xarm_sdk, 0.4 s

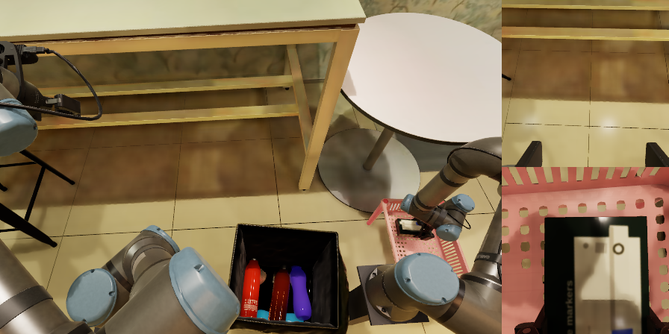R 330 -764 197, 4 19 -98, 99 -15 1, 74. L 371 453 1035, 46 2 -89, 3 -100 0, 87. Camera -123 15 1548, 53 -1 -85, -5 -100 -2
right.set_servo_cartesian([330.0, -763.5, 196.7, 179.2, -11.1, 81.5])
right.set_gripper_position(722)
left.set_servo_cartesian([371.2, 453.1, 1035.0, -179.8, -27.5, 1.5])
left.set_gripper_position(848)

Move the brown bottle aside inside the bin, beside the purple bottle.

right.set_servo_cartesian([329.0, -761.6, 199.7, 179.7, -11.7, 81.7])
right.set_gripper_position(850)
